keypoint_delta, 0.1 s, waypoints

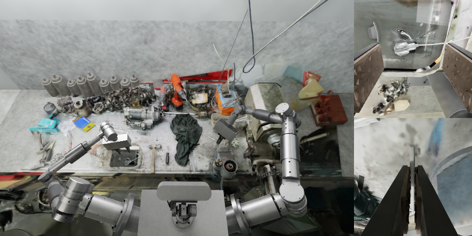R 290 1292 666, -27 92 -27, 70 0 -71, 3. L -341 1229 569, 14 99 -2, 98 -13 11, 54. Camera 1373, 0 83 56, 100 0 0

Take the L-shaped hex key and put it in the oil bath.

R460449497484491495481496505 L560469510545474493542504501
